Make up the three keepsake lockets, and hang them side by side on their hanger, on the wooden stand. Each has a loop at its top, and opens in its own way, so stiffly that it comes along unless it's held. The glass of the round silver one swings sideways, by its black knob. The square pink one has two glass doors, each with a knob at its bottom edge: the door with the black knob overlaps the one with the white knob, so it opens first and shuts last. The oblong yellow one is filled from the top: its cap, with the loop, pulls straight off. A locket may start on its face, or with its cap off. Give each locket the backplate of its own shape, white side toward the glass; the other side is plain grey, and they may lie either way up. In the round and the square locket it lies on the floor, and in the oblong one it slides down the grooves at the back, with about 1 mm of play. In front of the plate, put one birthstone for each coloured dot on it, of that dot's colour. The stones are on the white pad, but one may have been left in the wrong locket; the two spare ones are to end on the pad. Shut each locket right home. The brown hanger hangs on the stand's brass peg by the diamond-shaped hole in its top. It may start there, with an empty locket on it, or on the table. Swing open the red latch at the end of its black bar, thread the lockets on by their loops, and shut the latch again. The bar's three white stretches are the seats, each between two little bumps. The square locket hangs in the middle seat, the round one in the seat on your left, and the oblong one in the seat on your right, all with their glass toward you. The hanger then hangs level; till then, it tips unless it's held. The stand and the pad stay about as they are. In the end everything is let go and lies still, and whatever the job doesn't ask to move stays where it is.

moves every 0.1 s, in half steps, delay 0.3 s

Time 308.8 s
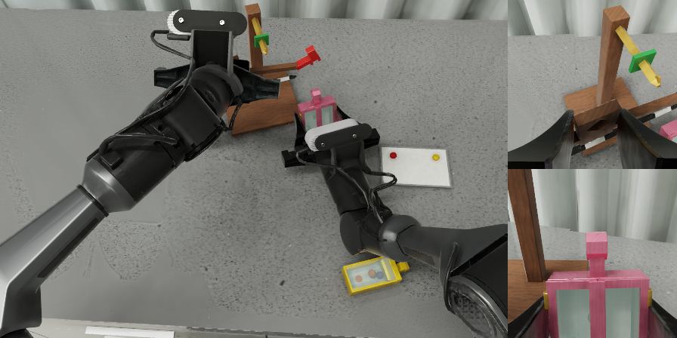C562 R515665363476516596597503524061 L487627359507562578600500490029

R492416501529500510490
R500414504531502509490
R500414504531502509490
R498414504531500509490
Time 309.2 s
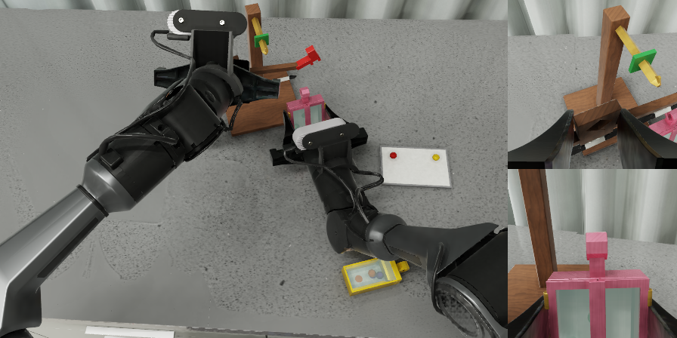C562 R511665363476515596597504524061 L487627359507562578600500490029

R500420502529500508490
R500434500523500506490
R502452500516500505490
R502472500510500503490
